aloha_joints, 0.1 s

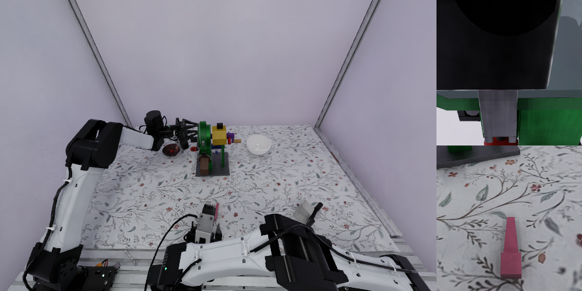R joints 89 155 124 -81 62 115, 151 42 38, 87 -18 -46, -21 -98 -1, 47. L joints -13 143 95 49 66 89, 535 119 156, 19 -98 0, -2 0 -100, 37. Camera -74 2 598, 74 3 -67, 2 -100 -2
[-0.235, 2.500, 1.664, 0.848, 1.152, 1.557, 0.39, 1.558, 2.704, 2.171, -1.422, 1.088, 2.016, 0.50]

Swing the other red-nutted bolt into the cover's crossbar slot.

[-0.234, 2.486, 1.653, 0.858, 1.154, 1.563, 0.39, 1.558, 2.704, 2.171, -1.422, 1.088, 2.016, 0.51]
